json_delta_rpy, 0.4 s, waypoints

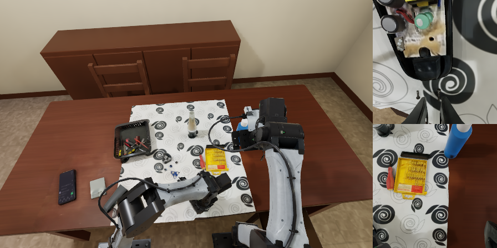R 276 -266 326, 51 0 -86, 3 -100 2, 97. L 145 -96 26, -2 5 -100, 48 -88 -5, 14. Camera -66 -39 876, 62 -2 -78, -7 -100 -3

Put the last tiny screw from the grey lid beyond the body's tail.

{"right": {"position": {"x": -0.2, "y": -0.4, "z": 0.4}, "rotation": {"roll": 0.0, "pitch": -0.2, "yaw": 0.0}, "grip": 1.00}, "left": {"position": {"x": 12.7, "y": 46.2, "z": 54.5}, "rotation": {"roll": -3.4, "pitch": -1.2, "yaw": 8.5}, "grip": 0.15}}
